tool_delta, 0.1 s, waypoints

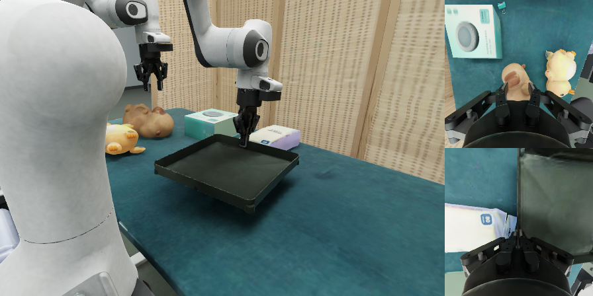R 68 280 743, -9 99 -11, -57 -14 -81, 4. L -265 161 1009, 0 100 0, -65 0 -76, 48. Camera 364, 0 38 92, 100 0 0

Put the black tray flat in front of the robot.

R440508503500501504496 L500500500500499499501
